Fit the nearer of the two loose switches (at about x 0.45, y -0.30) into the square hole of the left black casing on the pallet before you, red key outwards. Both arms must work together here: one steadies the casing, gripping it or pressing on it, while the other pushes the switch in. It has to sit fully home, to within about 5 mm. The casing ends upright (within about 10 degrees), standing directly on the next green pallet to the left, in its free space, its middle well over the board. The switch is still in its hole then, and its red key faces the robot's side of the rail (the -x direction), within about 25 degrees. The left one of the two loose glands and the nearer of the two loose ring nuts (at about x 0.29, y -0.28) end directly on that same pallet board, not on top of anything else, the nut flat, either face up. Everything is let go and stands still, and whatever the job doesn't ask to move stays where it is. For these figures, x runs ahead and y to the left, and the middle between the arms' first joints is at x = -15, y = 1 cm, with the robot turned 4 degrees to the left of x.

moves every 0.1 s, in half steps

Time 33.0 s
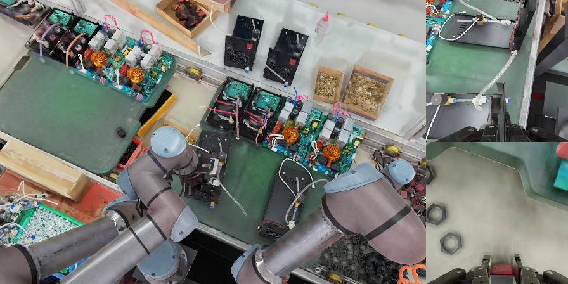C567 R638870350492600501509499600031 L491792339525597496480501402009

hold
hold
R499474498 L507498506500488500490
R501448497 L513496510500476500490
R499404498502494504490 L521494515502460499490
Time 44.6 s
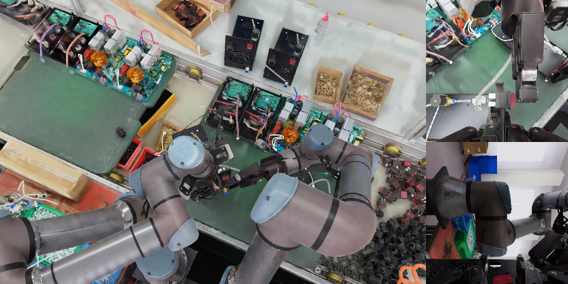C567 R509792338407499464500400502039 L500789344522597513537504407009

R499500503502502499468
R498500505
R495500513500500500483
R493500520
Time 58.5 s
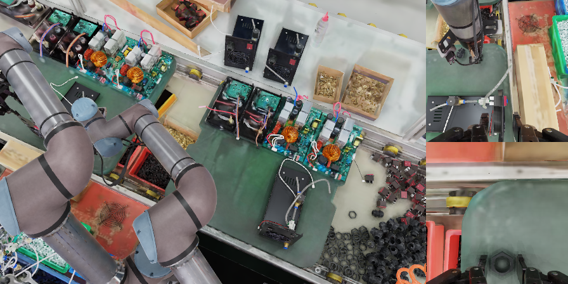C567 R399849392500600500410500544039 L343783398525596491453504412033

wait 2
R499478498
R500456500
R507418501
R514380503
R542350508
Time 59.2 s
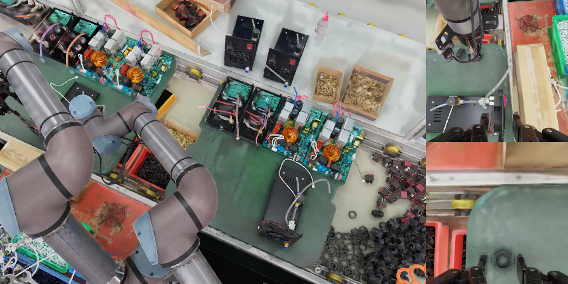C567 R400842392501600500410501544039 L343783398525596491453504412033

R571336509
R590340512
R602350510
R591378510
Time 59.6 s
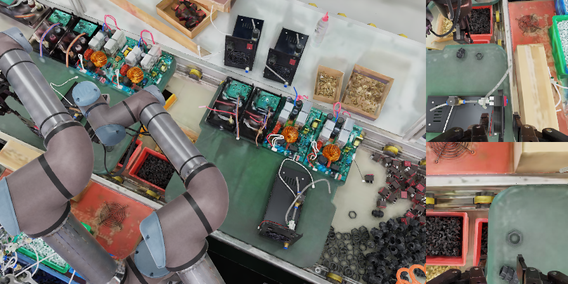C567 R409825393500600500410500544039 L343783398525596491453504412033

R577402507
R552432506
R532456504
R519472503
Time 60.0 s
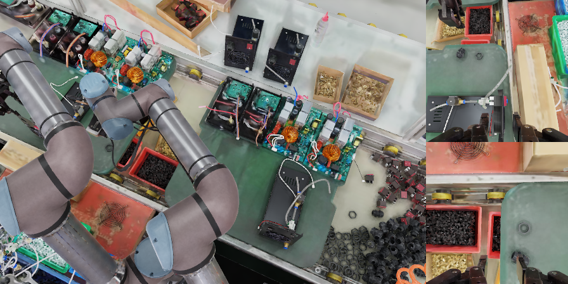C567 R416816394500600500410500544039 L343783398525596491453504412033

R510482502
R505488502
R503490501
R500494500
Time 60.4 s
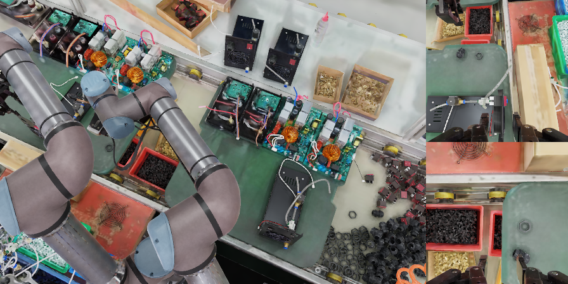C567 R417815394500600500410500544039 L343783398525596491453504412033

hold
hold
hold
hold
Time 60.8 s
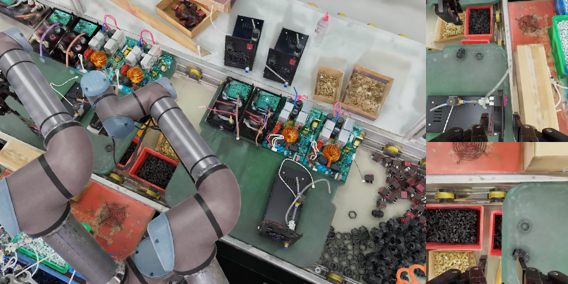C567 R417814394500600500410500544039 L343783398525596491453504412033

hold
hold
hold
hold
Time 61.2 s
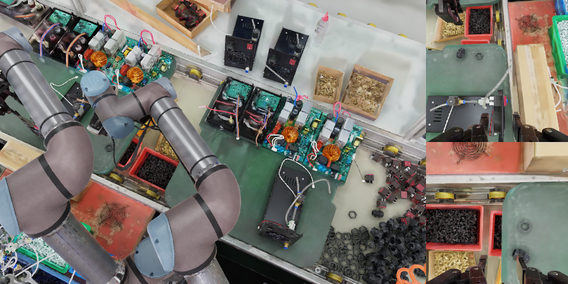C567 R417814394500600500410500544039 L343783398525596491453504412033

hold
hold
hold
hold
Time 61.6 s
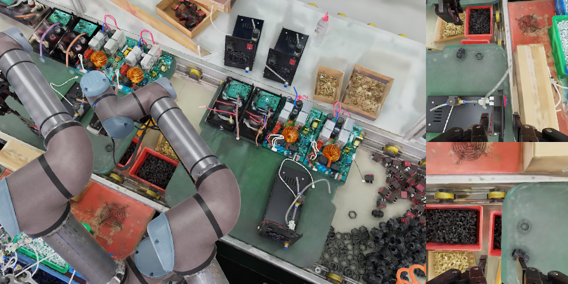C567 R417814394500600500410500544039 L343783398525596491453504412033

hold
hold
hold
hold
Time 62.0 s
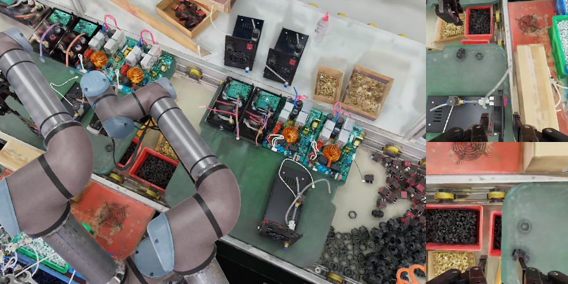C567 R417814394500600500410500544039 L343783398525596491453504412033

done
